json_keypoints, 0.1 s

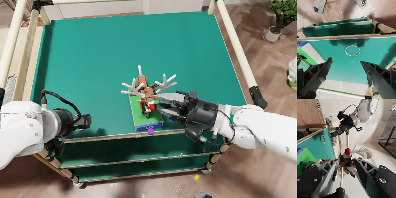R 498 -43 188, 38 93 0, 4 -2 100, 43. L 511 199 95, 49 -15 -86, 10 99 -12, 76. Camera 179 6 746, 51 -5 -86, -9 -100 1
{"right": {"points": [452.8, -153.7, 187.2, 497.2, -42.2, 155.9, 499.5, -43.3, 219.1]}, "left": {"points": [452.7, 217.1, 197.6, 516.0, 245.9, 88.7, 506.6, 151.3, 100.4]}}

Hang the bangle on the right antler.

{"right": {"points": [452.7, -153.7, 187.2, 497.2, -42.2, 155.7, 499.5, -43.3, 219.2]}, "left": {"points": [459.2, 219.8, 185.9, 523.5, 253.7, 78.8, 512.2, 158.0, 85.4]}}
